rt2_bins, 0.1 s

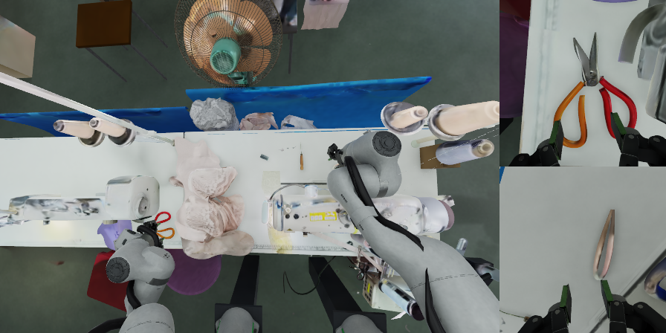R 693 -158 46, -6 5 -100, -79 -61 1, 42. L 390 596 40, 5 20 -98, 95 28 10, 63. Camera 625 113 912, 6 9 -99, 0 -100 -9

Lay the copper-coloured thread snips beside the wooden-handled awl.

0 127 120 127 128 127 117 133 128 128 128 128 128 128 71
